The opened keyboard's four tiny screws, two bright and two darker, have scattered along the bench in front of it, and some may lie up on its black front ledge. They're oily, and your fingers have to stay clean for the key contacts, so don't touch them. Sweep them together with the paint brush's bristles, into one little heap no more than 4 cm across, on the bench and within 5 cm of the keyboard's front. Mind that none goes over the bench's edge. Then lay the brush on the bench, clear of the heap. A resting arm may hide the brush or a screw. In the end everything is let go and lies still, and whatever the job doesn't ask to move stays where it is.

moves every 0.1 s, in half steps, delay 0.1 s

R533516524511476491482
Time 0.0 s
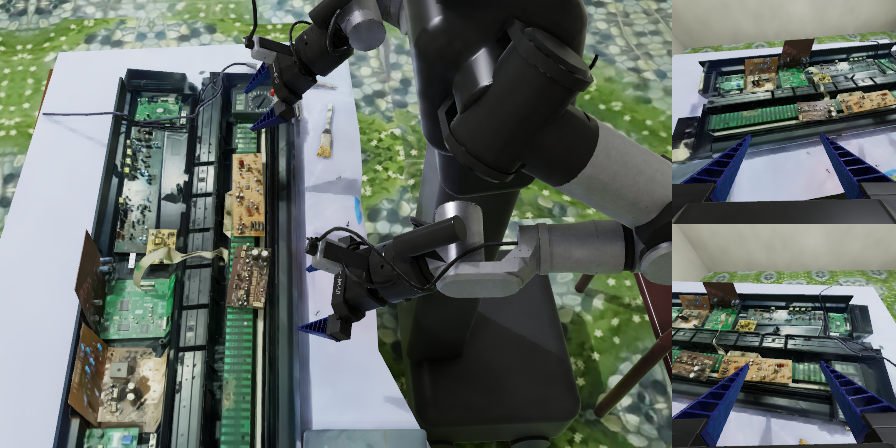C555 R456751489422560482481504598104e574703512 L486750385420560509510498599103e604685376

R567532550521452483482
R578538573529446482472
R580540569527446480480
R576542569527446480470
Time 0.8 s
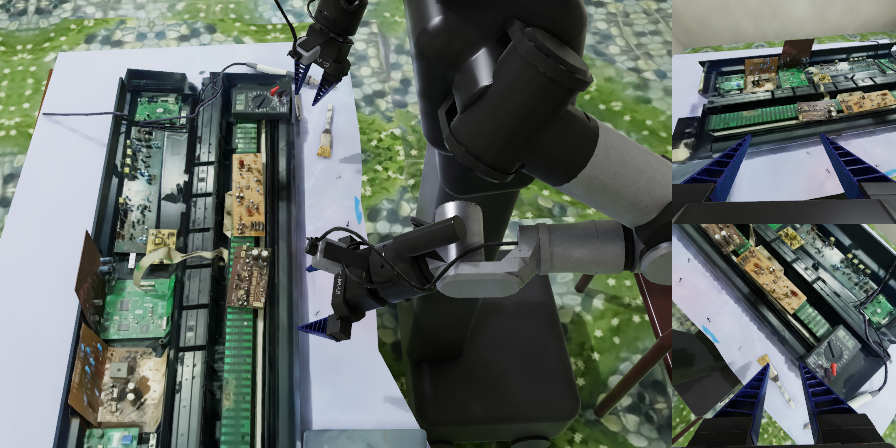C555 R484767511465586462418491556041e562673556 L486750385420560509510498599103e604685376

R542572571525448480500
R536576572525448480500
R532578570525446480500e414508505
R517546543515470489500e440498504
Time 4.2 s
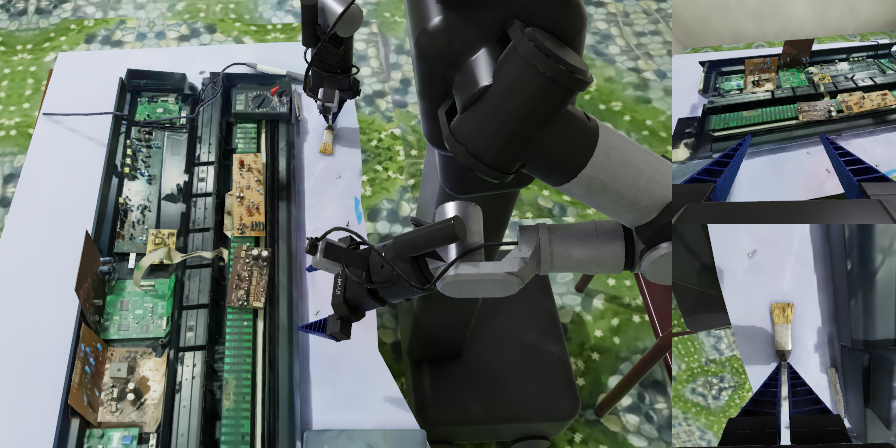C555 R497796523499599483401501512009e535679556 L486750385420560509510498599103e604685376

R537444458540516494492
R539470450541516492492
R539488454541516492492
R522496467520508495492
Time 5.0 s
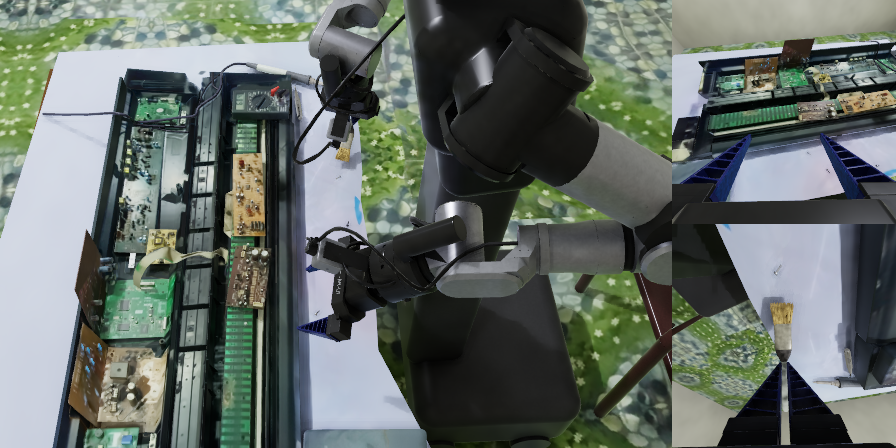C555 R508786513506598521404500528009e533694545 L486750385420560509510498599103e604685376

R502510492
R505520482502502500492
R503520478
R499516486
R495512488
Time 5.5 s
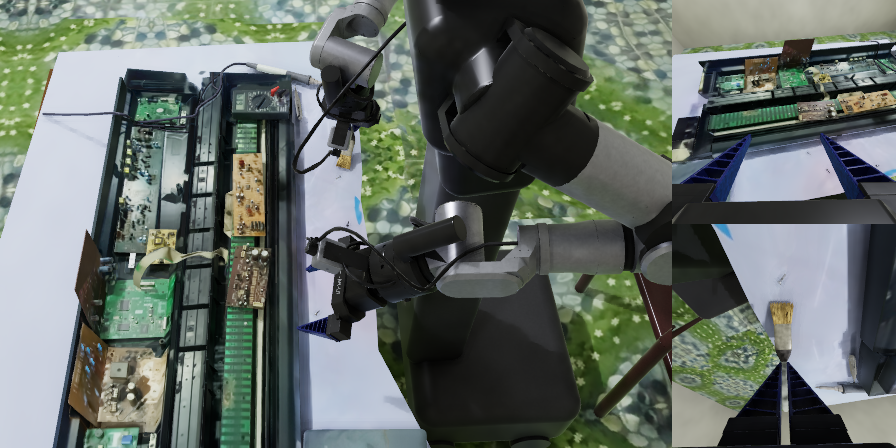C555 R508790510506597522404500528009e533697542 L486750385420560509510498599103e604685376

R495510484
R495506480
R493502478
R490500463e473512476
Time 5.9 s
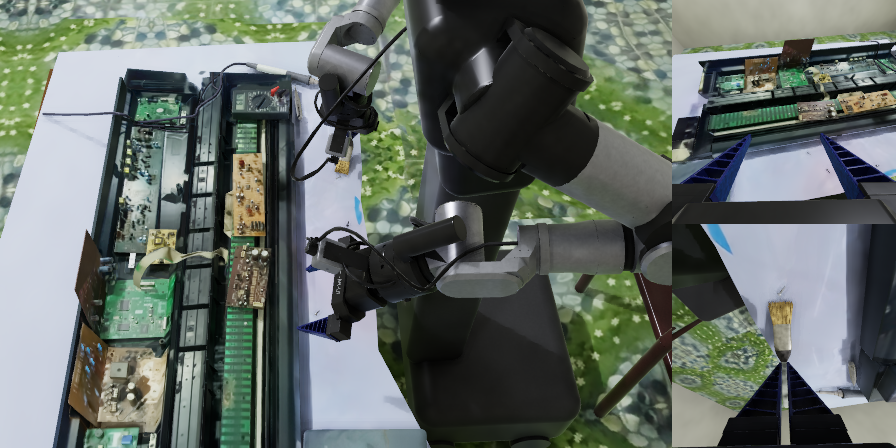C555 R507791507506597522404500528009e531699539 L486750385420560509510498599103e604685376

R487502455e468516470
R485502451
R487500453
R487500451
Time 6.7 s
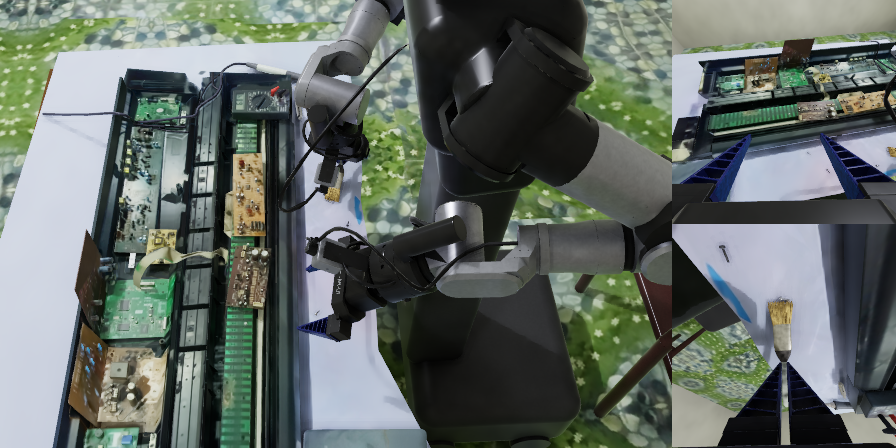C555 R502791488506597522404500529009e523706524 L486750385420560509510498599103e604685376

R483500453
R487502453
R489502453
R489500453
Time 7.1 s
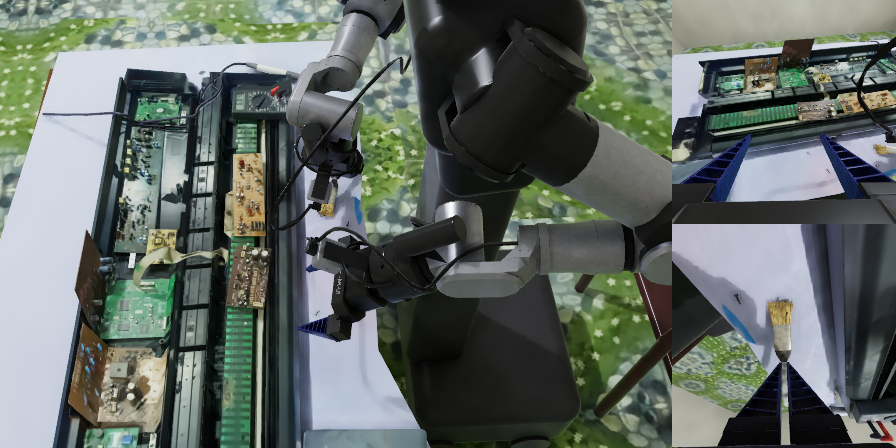C555 R499792478506597522404499528009e517707516 L486750385420560509510498599103e604685376

R487500451e465496458
R487502453e459492457
R483502453
R485500451
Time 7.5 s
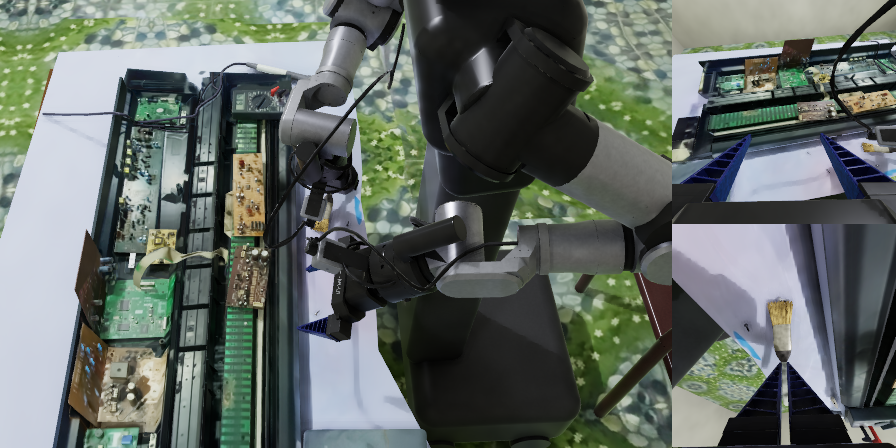C555 R496792469506597522404499529009e511707507 L486750385420560509510498599103e604685376

R487500451
R487502453e469486454
R487502453e465482456
R484500465
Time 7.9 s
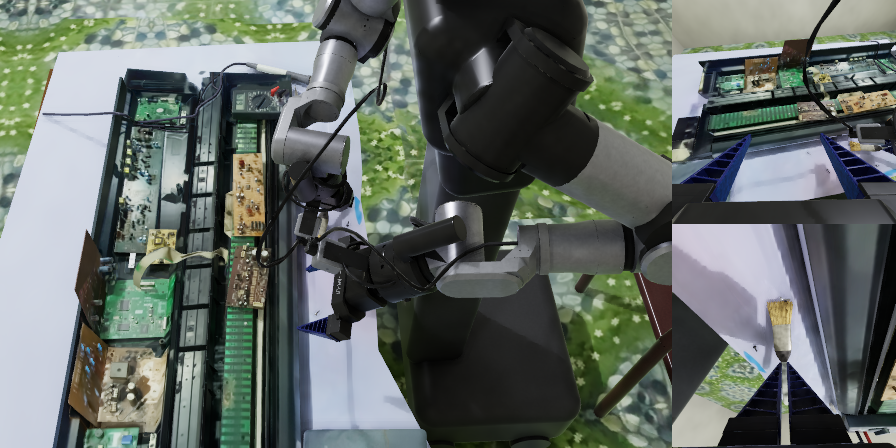C555 R494792459506597522404500529009e507705498 L486750385420560509510498599103e604685376

R490500471
R499480490
R504458504e471480520
R536456528502516500492e479486545
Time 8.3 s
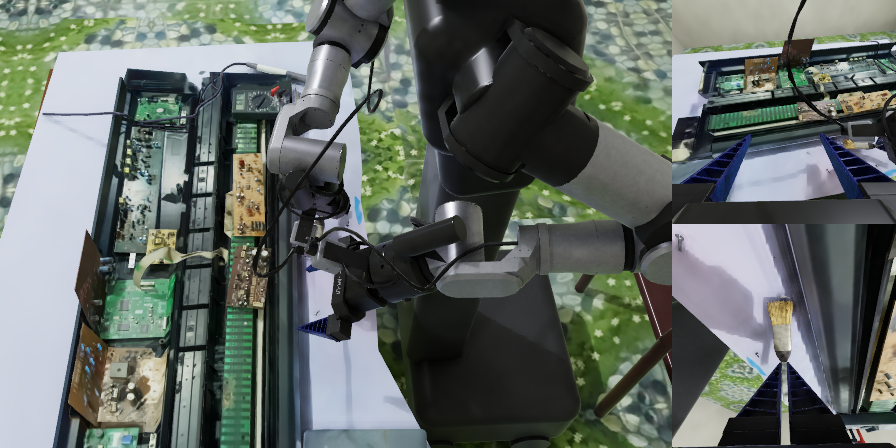C555 R493789455506597522404500529009e504704495 L486750385420560509510498599103e604685376

R563466544504526500492
R589480548502532496492
R591488548500534498492
R584500543500534498492e521500557
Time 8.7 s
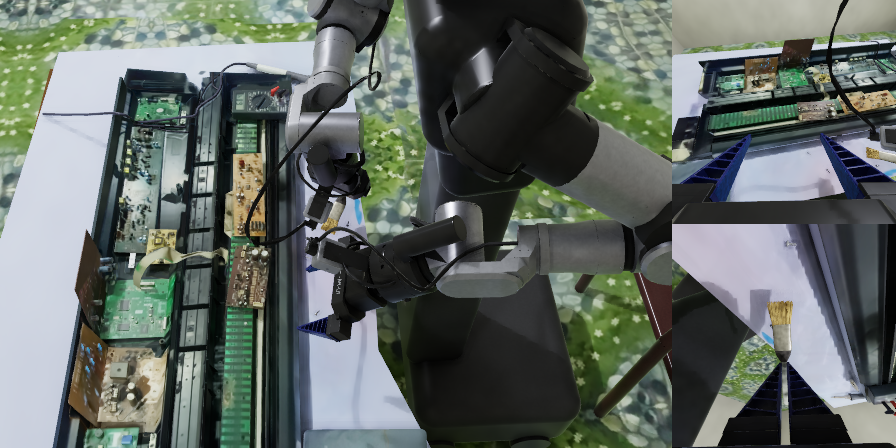C555 R506783464511597523413499548009e505704506 L486750385420560509510498599103e604685376

R580508541502532496492e511494551
R566518538502526498492
R564526532502524498492
R539516516500514498492
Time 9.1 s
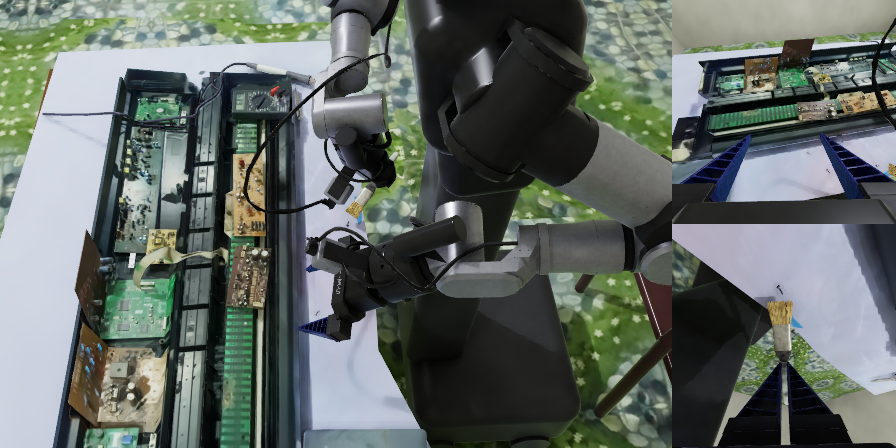C555 R521786473517596521426498567009e510704516 L486750385420560509510498599103e604685376

R514504503e496496506
Re488494499
hold
hold
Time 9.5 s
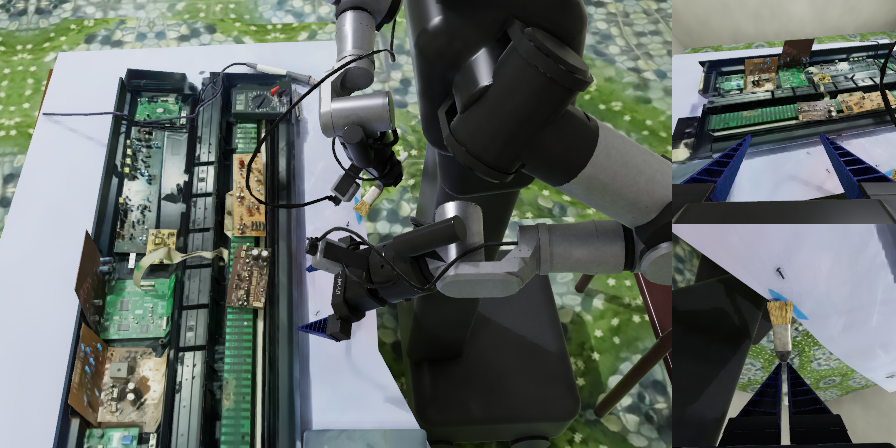C555 R524787474518596521429499570009e512704518 L486750385420560509510498599103e604685376

hold
R500508500504502496492
R500518500508504493492
R492518496506504496492
R488514493e473492482
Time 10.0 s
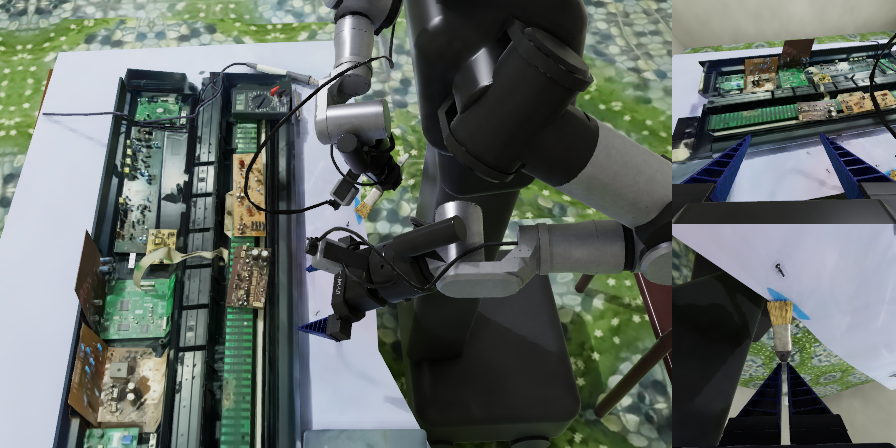C555 R525789474522595523430498571009e511705515 L486750385420560509510498599103e604685376

R487508487e467488482
R483506487
R483504483
R483502481
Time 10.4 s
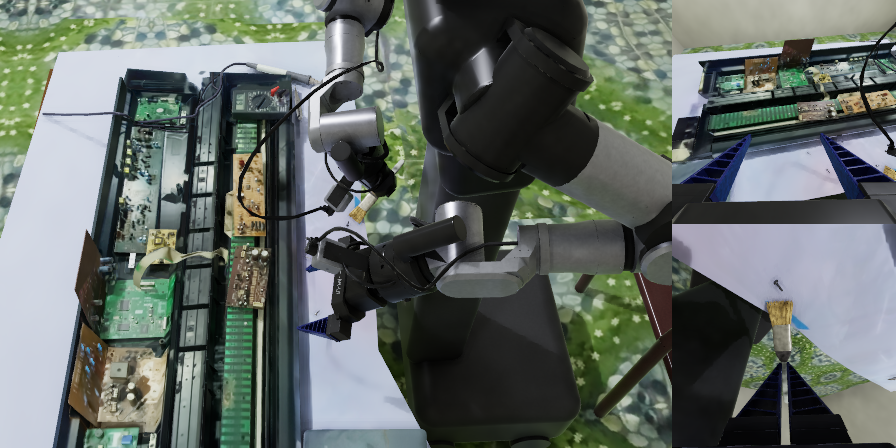C555 R522791472522595524430498572009e507704512 L486750385420560509510498599103e604685376

R474500472e472490470
R468500466e466486462
R462500466
R466502466
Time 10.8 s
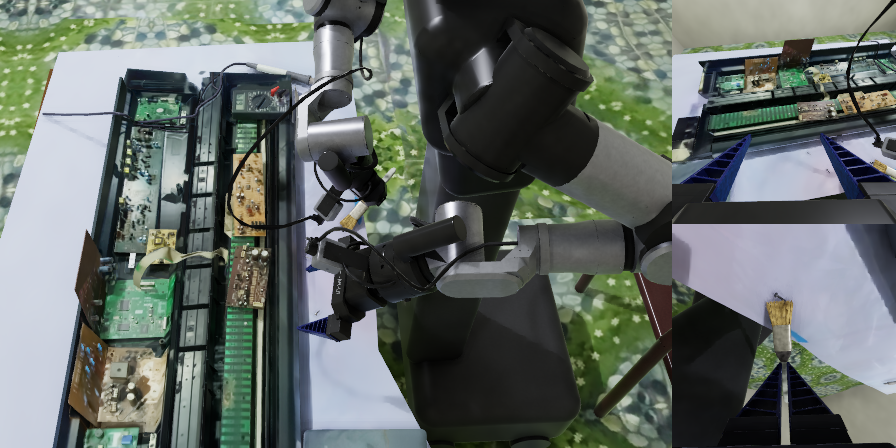C555 R517791466522595524430498572009e503702506 L486750385420560509510498599103e604685376

R464502466
R464500466
R464500464e477484456
R466500462e475480454
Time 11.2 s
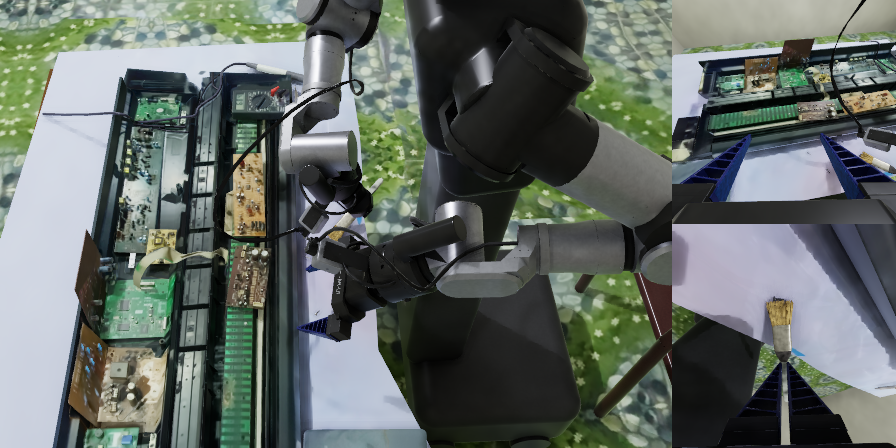C555 R510791459522595524430498572009e500701498 L486750385420560509510498599103e604685376

R464502468
R468502470
R474500474
R479500479
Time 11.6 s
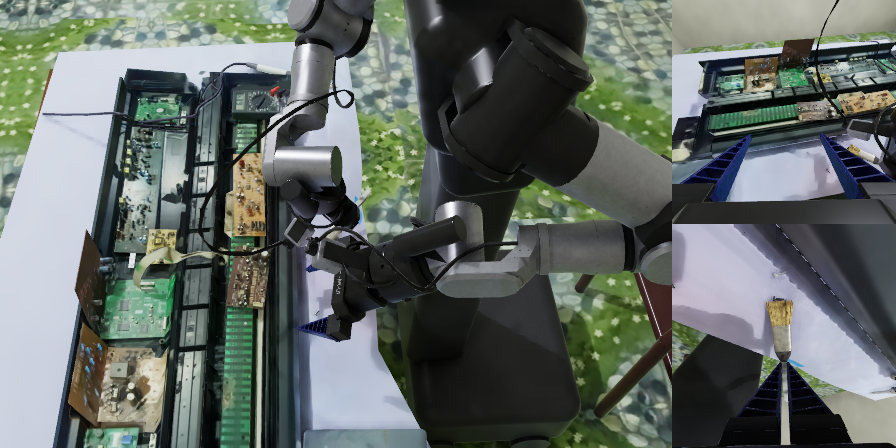C555 R504792453522595524430498571009e497698490 L486750385420560509510498599103e604685376

R493482492
R504466502
R488430507500502500492e460466530
R468402504498504500492e446448531
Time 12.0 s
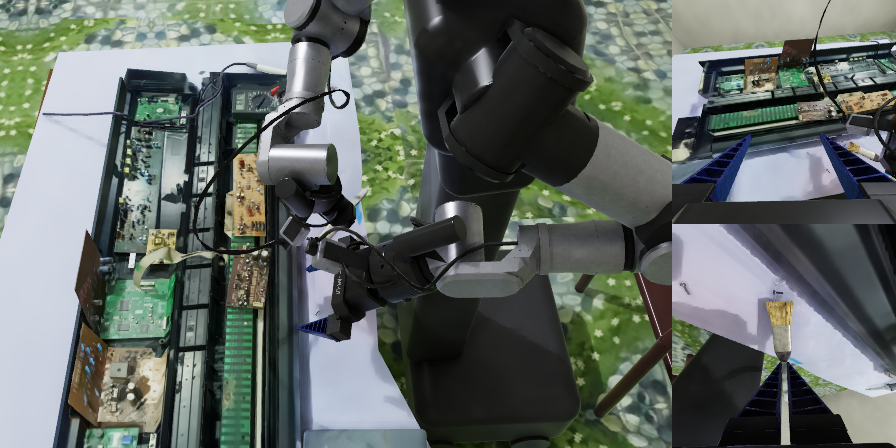C555 R503786452523594524431498572009e494696490 L486750385420560509510498599103e604685376

R442404504496512506492
R436414500496522508492
R424432499496530508492
R418446495493536510492e464446526
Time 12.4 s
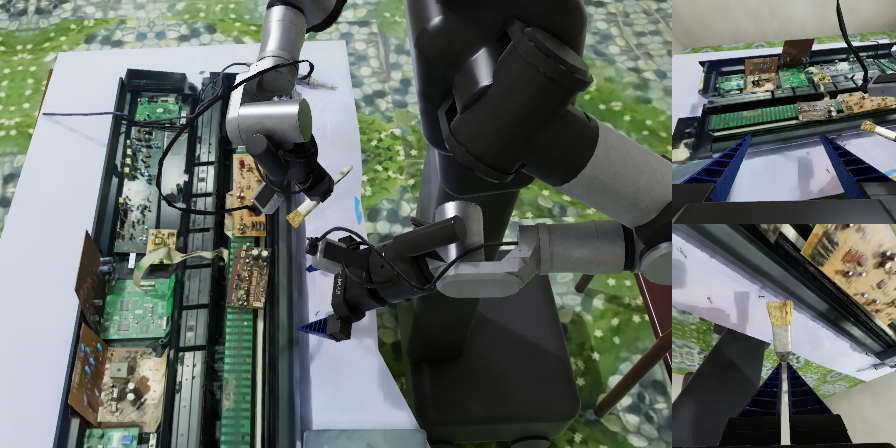C555 R492768453522596519440498580009e485686497 L486750385420560509510498599103e604685376

R410458496495542510492e467446522
R404462496495542512492
R402474490495550512492
R399482486497554512492
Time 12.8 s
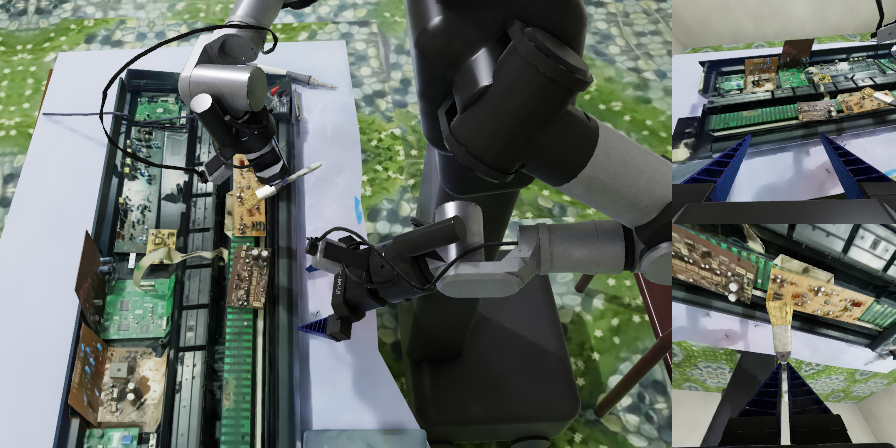C555 R473759452519598509468498595009e480678500 L486750385420560509510498599103e604685376

R397494482499556512492
R395502478497558512492
R389506479499558512492
R385508481501558512492
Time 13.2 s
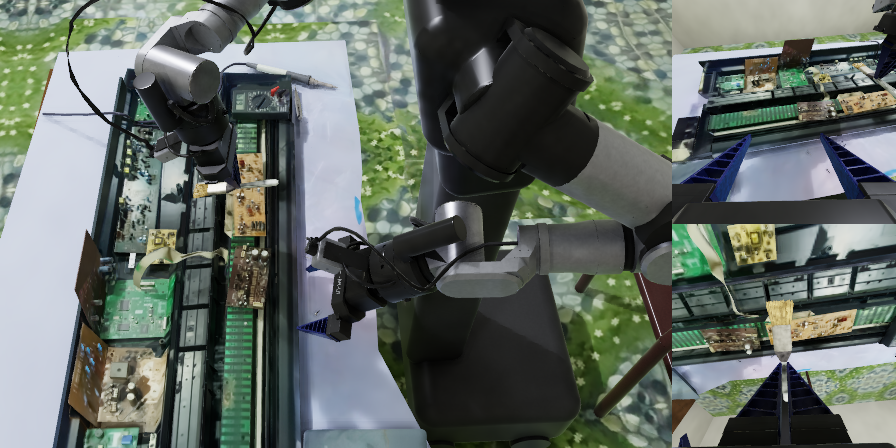C555 R452759448513599501509498600009e478675496 L486750385420560509510498599103e604685376

R433504486500534508492
R480500501500512502492
hold
hold
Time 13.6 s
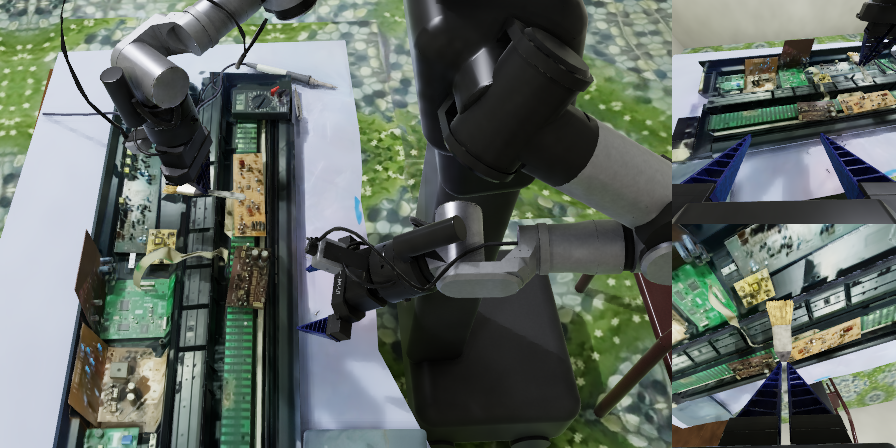C555 R440759446508600499528499596009e478672487 L486750385420560509510498599103e604686376

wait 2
L498502508e496504498
L490508527506502498500e488516495
L480518557512506495500e475532488
L471522580516508493500e459546483
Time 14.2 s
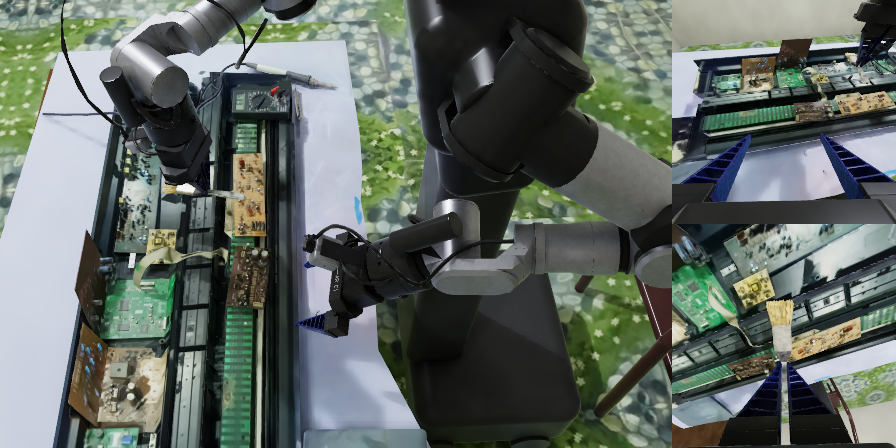C555 R440760446508600498529499596009e478672487 L485751389421560512511495599103e602688375

L468524600516512493500e447554479
L467524612514514493500e433558478
L467522618510516493500e421560477
L469516618506516494500e409558478
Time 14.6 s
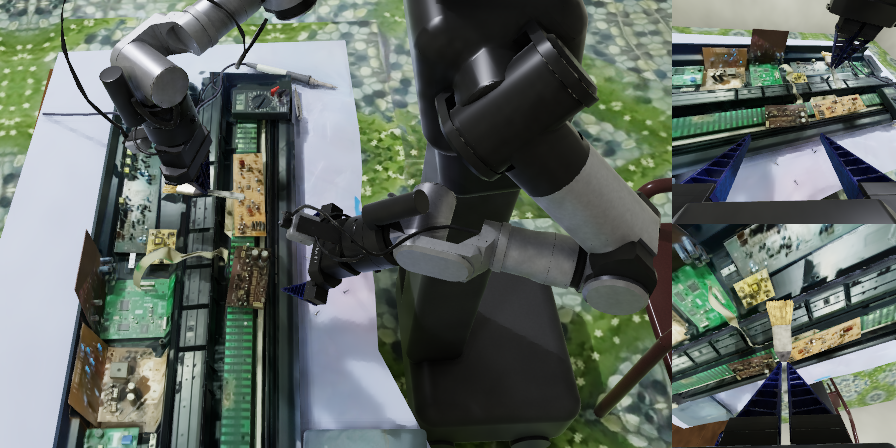C555 R440759446508600498529499596009e478672487 L478757410426563524517483597103e590699371

L469510610500514496500e401552480
L472506596496512498500e393546481
L469500580492510504500e391536483
L468496562487508509500e395526488
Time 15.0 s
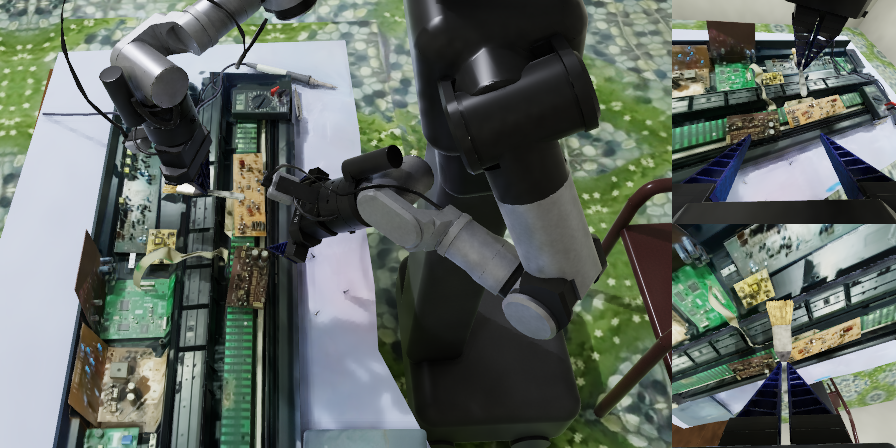C555 R440759446508600498529499596009e478672487 L472758430430565529523482596103e570709367

L465488548485504515500e398516490
L466484532485502517500e406508492
L466480524487502517500e418502495
L469480512491500517500e434498496
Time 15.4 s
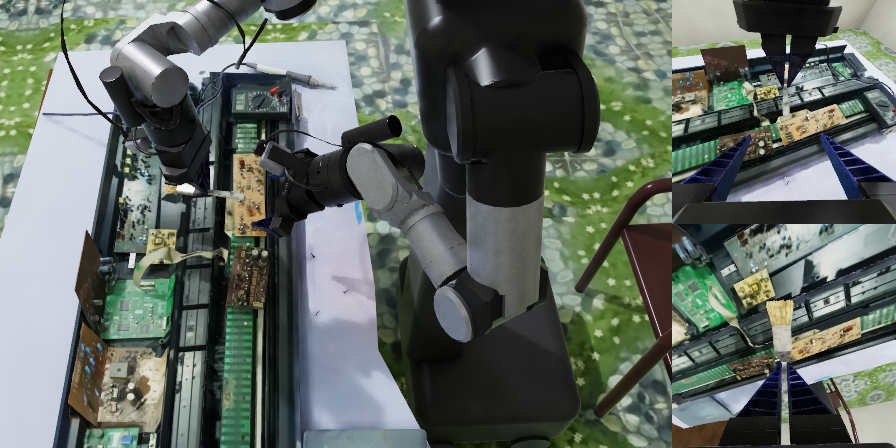C555 R440759446508600498529499596009e478672487 L465756439424560524526494596103e550712365

L475482509493500516500e450496497
L486490503493500510500e470498498
L496496502e488498499
hold
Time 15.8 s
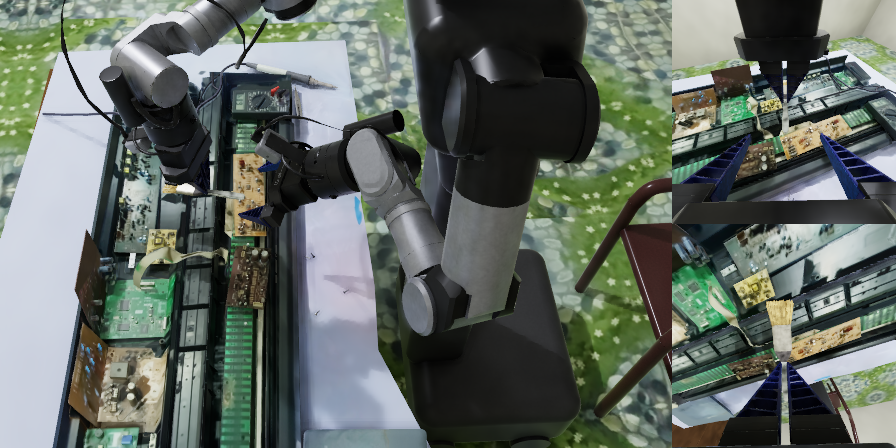C555 R440759446508600498529499596009e478672487 L460752440418554521525500597103e541712365

hold
hold
hold
L482512503500500500460
L465522508500502500460
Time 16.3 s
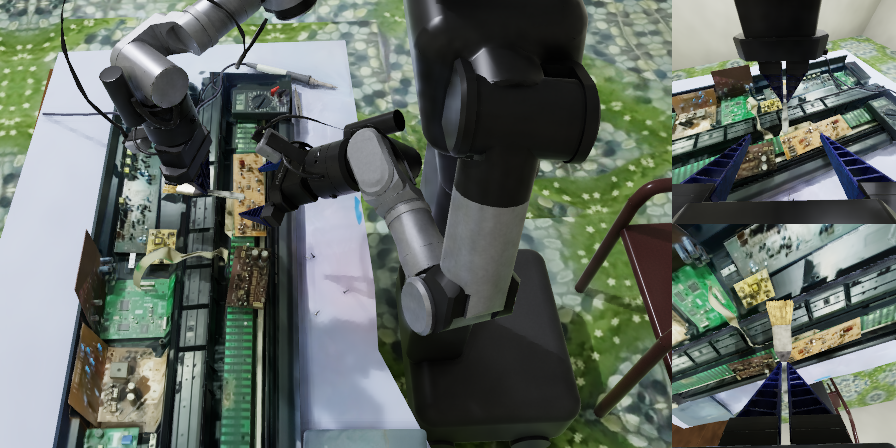C555 R440759446508600498529499596009e478672487 L460753441418554521526500597096e540712366

L457522511502500500460
L457522511502500500460
L467520508500500500465
L474514504500500500481
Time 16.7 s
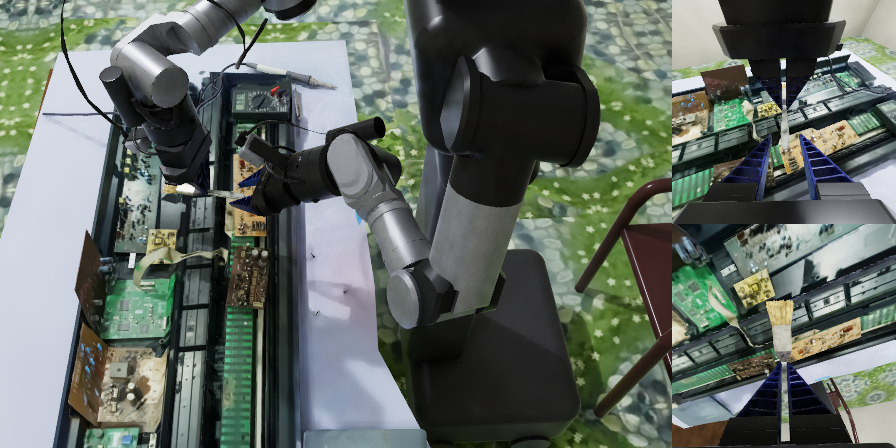C555 R440759446508600498529499596009e478672487 L452758443419554522526500596036e535712368

L488506505500500500471
L494500502500500500476
L500500502500500500489
L500500502500500500489
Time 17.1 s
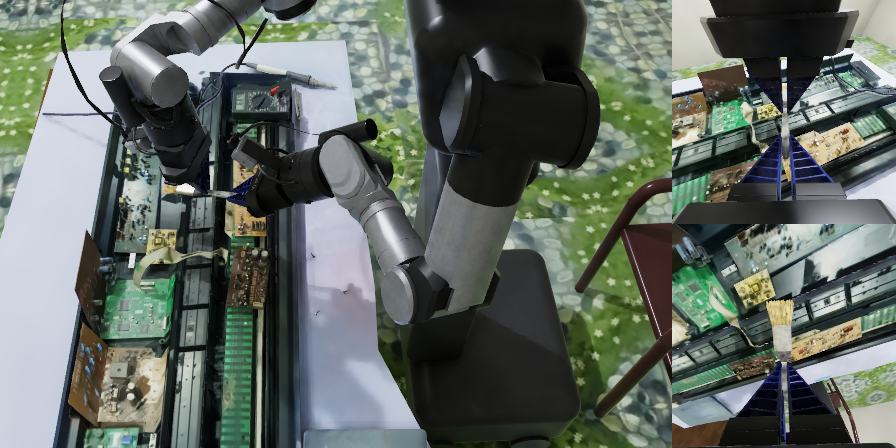C555 R440759446508600498529499596009e478672487 L450759443419554522526500596012e534712369

L500500502502500500489
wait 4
R502500500500500500529
R502500500500500500528
R500500500500500500521
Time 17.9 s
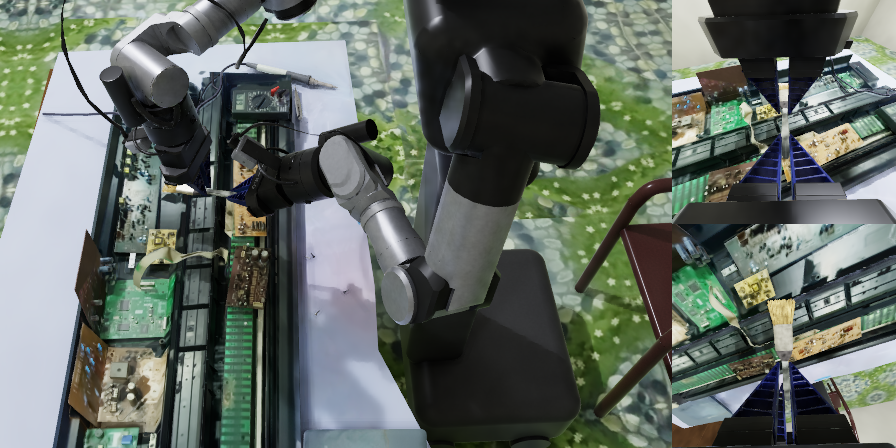C555 R440759446508600498529499596024e478672487 L450759443419553523527499596012e534712369

hold
hold
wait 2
R502466508500496500500
R501432516500494502500
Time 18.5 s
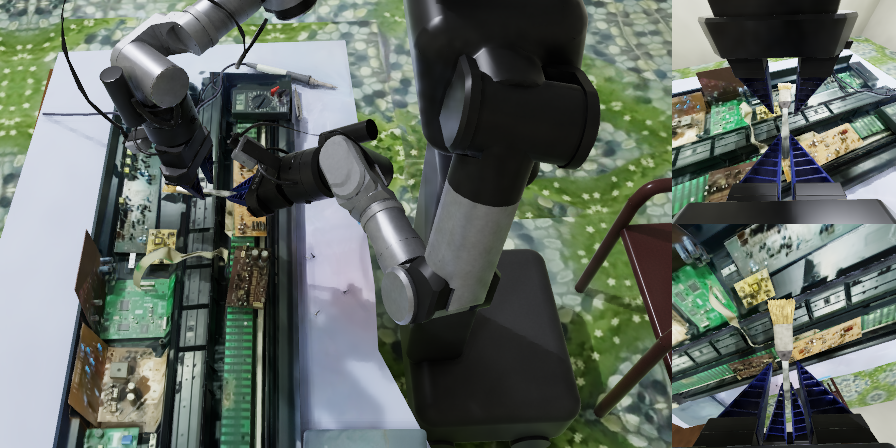C555 R441758446509600499529499596036e478672489 L450759443419553523527499596012e534712368

R499436544500484506514 L529498482498502498490
R508456571500472508513 L560496468496506496490
R513472589500470506519 L588502445495518492490
R513474585500470506513 L599504428493526488490
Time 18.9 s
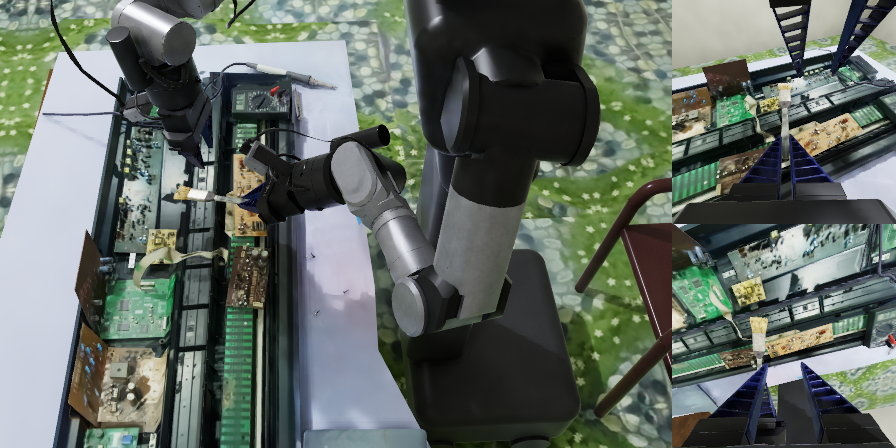C555 R441747458505600500515499599052e477668505 L458759438421556524530501595012e538709361

R511474585500470508518 L599508416491528485490
R511472585500470508512 L599504422493528486490
R507484549500484504506 L597506420491528485490
R504496508 L597506422491528483490
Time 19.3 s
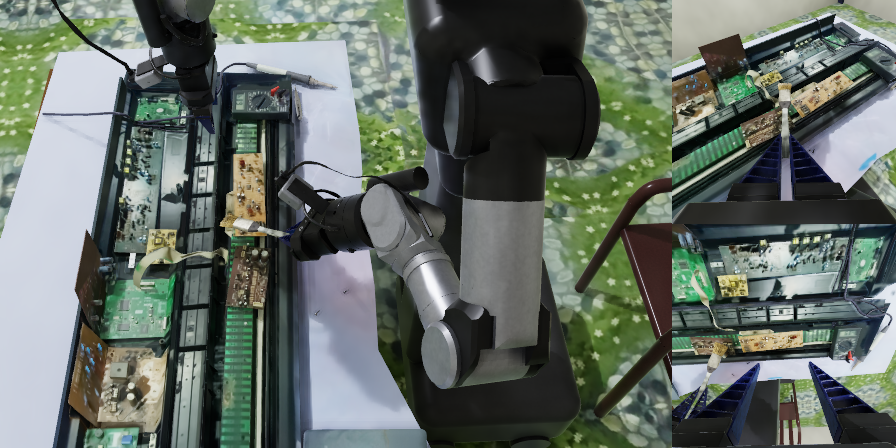C555 R443742476500600501496499600072e480665522 L478761420433565535548503587012e545695338

R502500494 L595512424493526486490
R502500496 L595518428493524488490
R500500496 L594528438493520488490
Re496486502 L589532447495518490490
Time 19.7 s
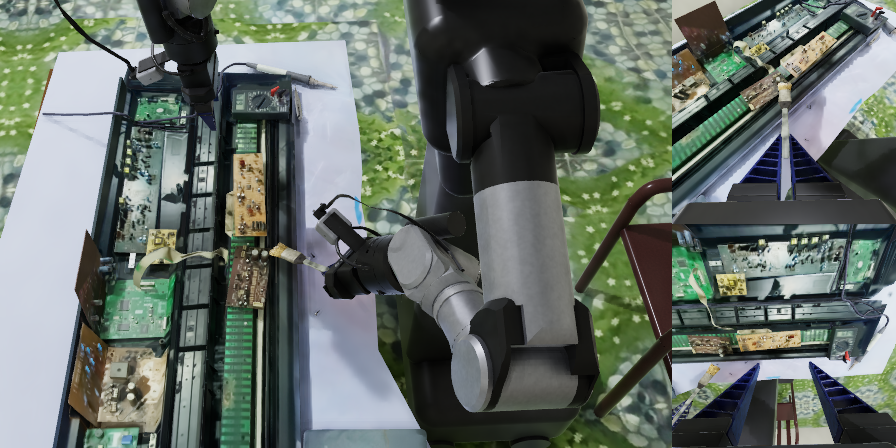C555 R443742477500600501495499600072e480665524 L497764405446573542564502577012e550675323

Re496484502 L589540451495514492490
R498500506 L589546451495510492490
L589548455495510492490
L587550455494510494490
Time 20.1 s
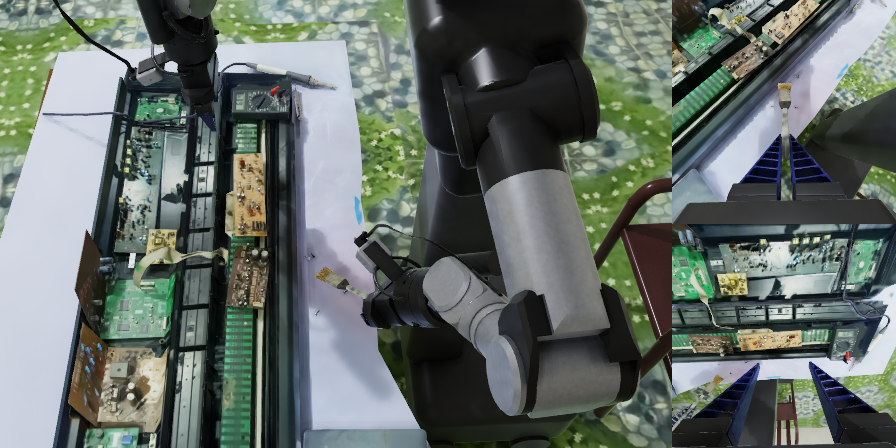C555 R443742476500600500494500600072e480663524 L515771396455577545572501570012e557668321

L572554462496508494490
L558558469496506494490
L529534482
L510512493
